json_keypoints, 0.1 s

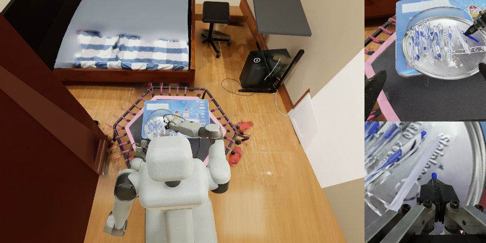R 602 57 13, 39 24 -89, 52 -85 0, 4. L 424 211 143, 81 -10 -57, -13 -99 -1, 100. Camera -175 -33 1535, 47 -3 -88, -6 -100 0
{"right": {"points": [555.6, 28.7, 119.9, 595.7, 67.2, 12.9, 608.3, 46.6, 12.9]}, "left": {"points": [326.9, 223.1, 212.2, 416.4, 151.1, 142.7, 432.5, 270.4, 144.0]}}

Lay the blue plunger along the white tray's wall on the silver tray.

{"right": {"points": [556.5, 30.4, 120.8, 597.5, 68.3, 14.0, 609.0, 49.5, 14.0]}}
